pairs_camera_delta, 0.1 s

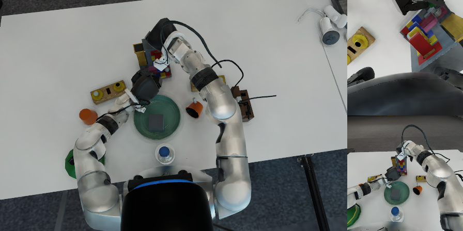R -21 -219 647, 14 12 98, -83 -53 18, 84, tips -30 34 121, -30 132 123, -53 48 55. L -106 -145 745, -17 -54 82, 97 -22 6, 17, tips 23 69 120, 27 103 117, 58 47 55. Camera 725, 0 -29 -96

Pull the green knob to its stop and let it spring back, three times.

R: position x=+2 y=+4 z=+6 rotation rx=-1.0 ry=+0.9 rz=-0.2 grip=+6 thumb thumb_x=+0 thumb_y=+1 thumb_z=+0 index index_x=+0 index_y=+0 index_z=+0 middle middle_x=+0 middle_y=+0 middle_z=+0 | L: position x=+1 y=+3 z=-2 rotation rx=+1.1 ry=+0.1 rz=+0.4 grip=-17 thumb thumb_x=+0 thumb_y=+0 thumb_z=+0 middle middle_x=+0 middle_y=+0 middle_z=+0
